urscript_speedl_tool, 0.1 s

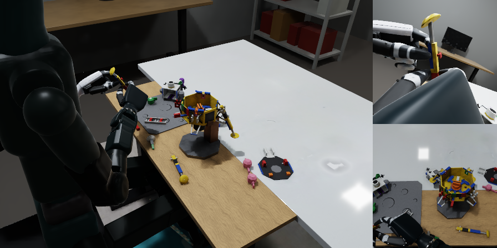R -245 565 1043, -49 -9 87, 82 -38 43, 11, tips -31 66 212, -23 95 206, -28 67 143, -46 80 131, -69 90 130. L -256 536 1031, 99 -16 -2, -3 -29 96, 12, tips 9 78 217, 2 112 213, 16 74 153, 34 84 140, 58 94 142. Camera 747, 0 58 81, 100 1 0

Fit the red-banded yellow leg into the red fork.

speedl(in_tool([-0.005, 0.011, -0.006, 0.00, 0.00, 0.00]), a=5) # right
rq_move(255) # right
set_thumb([0.000, 0.000, 0.000]) # right
set_index([0.000, 0.000, 0.000]) # right
set_middle([0.000, 0.000, 0.000]) # right
set_ring([0.000, 0.000, 0.000]) # right
set_little([0.000, 0.000, 0.000]) # right
speedl(in_tool([0.000, 0.000, 0.000, 0.00, 0.00, 0.00]), a=5) # left
rq_move(171) # left
set_thumb([-0.012, -0.052, 0.011]) # left
set_index([-0.007, 0.039, 0.008]) # left
set_middle([0.000, 0.000, 0.000]) # left
set_ring([0.000, 0.000, 0.000]) # left
set_little([0.000, 0.000, 0.000]) # left
